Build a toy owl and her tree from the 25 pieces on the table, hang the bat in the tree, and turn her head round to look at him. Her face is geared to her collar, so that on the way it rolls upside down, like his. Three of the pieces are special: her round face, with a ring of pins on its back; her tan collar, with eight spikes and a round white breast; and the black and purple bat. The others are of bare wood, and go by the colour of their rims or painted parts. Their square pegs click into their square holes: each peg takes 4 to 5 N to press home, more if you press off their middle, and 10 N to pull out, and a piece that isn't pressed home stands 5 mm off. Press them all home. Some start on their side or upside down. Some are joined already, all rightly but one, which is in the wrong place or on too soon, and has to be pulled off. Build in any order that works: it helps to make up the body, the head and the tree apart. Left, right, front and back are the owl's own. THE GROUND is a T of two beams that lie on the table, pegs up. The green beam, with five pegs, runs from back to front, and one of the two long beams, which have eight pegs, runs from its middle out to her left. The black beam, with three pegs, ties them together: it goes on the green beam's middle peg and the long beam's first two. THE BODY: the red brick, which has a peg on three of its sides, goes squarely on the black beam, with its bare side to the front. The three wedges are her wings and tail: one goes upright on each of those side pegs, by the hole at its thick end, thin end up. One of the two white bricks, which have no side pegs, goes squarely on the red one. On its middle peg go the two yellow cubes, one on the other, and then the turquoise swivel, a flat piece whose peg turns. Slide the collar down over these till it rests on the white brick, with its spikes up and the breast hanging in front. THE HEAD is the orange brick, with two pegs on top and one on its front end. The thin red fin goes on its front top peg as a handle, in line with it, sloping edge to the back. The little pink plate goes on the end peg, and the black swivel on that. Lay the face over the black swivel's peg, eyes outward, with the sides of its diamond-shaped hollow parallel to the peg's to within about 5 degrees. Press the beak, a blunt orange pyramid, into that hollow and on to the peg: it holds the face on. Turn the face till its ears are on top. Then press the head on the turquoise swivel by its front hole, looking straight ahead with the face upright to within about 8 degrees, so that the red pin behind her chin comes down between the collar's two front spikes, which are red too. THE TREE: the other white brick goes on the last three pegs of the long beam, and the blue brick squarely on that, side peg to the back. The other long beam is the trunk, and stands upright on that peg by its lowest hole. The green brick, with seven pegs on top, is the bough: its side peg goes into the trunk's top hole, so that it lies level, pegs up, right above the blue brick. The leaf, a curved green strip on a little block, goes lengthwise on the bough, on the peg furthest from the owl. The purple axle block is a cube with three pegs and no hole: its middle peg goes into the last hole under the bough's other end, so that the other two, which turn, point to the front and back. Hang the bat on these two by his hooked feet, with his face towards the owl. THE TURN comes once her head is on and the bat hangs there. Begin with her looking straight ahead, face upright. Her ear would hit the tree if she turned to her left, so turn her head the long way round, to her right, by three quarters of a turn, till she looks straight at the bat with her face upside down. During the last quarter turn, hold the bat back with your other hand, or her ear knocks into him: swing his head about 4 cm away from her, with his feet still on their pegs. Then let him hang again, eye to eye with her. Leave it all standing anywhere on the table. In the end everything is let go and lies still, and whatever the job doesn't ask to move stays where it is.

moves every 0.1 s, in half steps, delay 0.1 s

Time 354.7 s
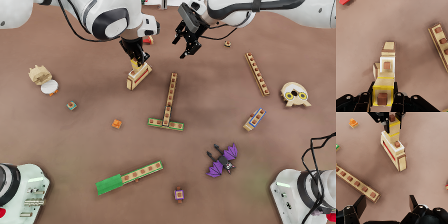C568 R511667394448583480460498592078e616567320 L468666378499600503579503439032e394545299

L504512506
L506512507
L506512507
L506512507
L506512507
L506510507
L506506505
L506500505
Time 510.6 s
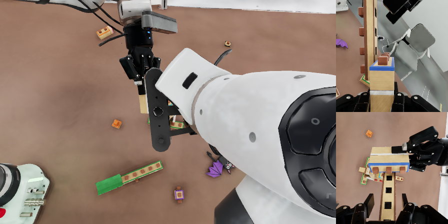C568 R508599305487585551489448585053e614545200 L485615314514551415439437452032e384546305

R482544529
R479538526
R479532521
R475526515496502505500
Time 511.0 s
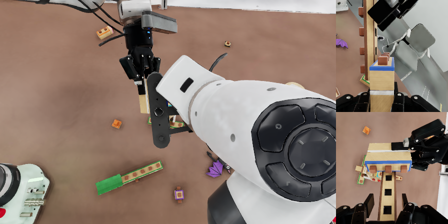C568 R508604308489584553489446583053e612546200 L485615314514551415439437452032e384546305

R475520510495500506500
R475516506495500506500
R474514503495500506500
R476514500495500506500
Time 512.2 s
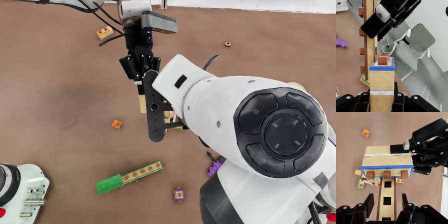C568 R505608310487585551491448585053e610544203 L485615314514551415439437451032e384546305

R502496496501500498460
R504500497501500498460
R505500498501500498465
R505500498501500498468
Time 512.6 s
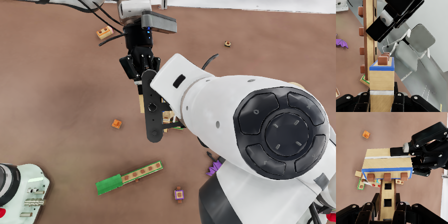C568 R504607310486585551491448585031e610544204 L485615314515551415439437451032e384546305

R505500498501500498468
R505500498501500498468
R505500498
R504500500
R504500500
R504500500
R504500500
R504500500
R504500500
R504500500
R504500500
R504500502
R504500502
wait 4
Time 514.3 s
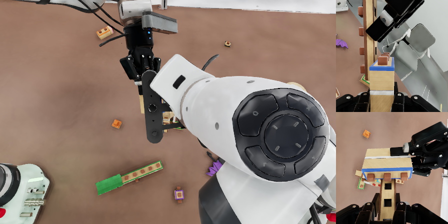C568 R505607310487585551490448585031e610544203 L485615314514551415439438452032e384546305

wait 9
L499500502499500502515
L499500502499500502515
L499500502499500502515
L499500502499500502508
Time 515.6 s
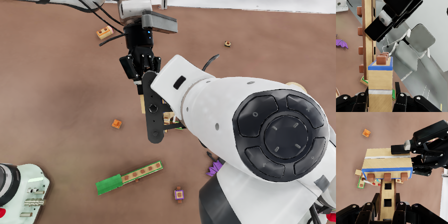C568 R506608310487585551490448585031e610544203 L485614314514551415439438452043e384546305

R492492498
R492492498
R492492498 L502502496
R492492498 L502502496
R492492498 L502502496
R492492498 L502502496
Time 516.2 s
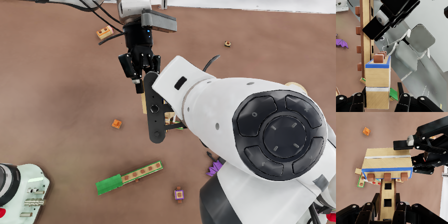C568 R506608310488585551490448585031e610544203 L485614314514551415439437451047e384546305

R494494499 L504504497
R494494499 L503500504
R494496499 L503498508
R496498498 L501490522
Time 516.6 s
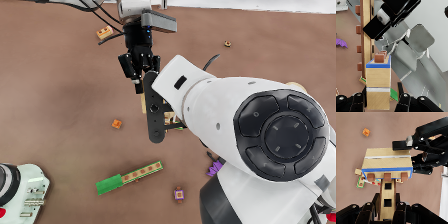C568 R506607310487585551490447584031e610544203 L485614314514551415439437452047e384546305

L497484534
L494476550
L493472563
L488484576505496504500
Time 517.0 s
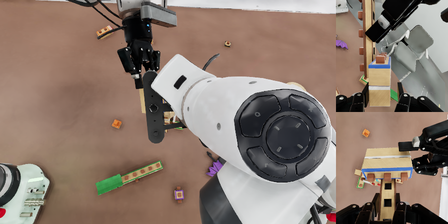C568 R505607310487585551490447584031e610544203 L484611317515550415439437452047e384547306

L489496583507492508500
R496498500495504506490 L487524593514482518500
R491496500492510512490 L486548600518474524500
R481488502482520525490 L486578609522460533500
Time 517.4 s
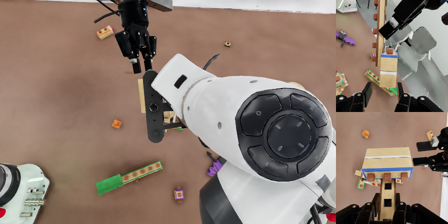C568 R505607310486585551492448585031e610544203 L482609329517553417446435447047e384550310

R471482504472530536490 L491600617526450539500
R462476511461540550490 L492614620528442540500
R452474517450548558490 L488622618527438541500
R450476527442556561490 L484624614528436540500
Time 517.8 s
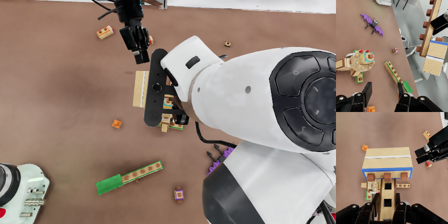C568 R502603310477587544516459590031e610543204 L481622346527565428474433430047e384551311

R448480535436560561490 L478624613526434539500
R449484542432562556490 L475622614525430536500
R450488549431564554490 L471618613524428533500
R454494556428566550490 L469616613522428528500
